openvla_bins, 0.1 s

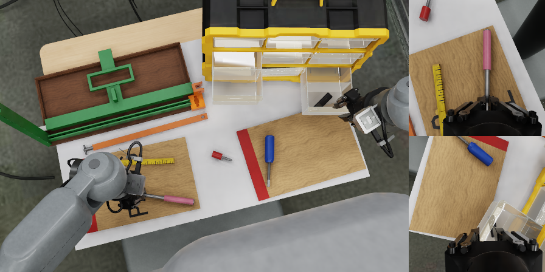R 329 -61 1111, -16 0 99, -55 -83 -9, 27. L -156 152 1166, 20 24 95, -14 97 -22, 9. Camera 1197, 0 -21 -98

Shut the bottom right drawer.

128 132 129 132 123 134 80 129 124 119 128 128 128 0
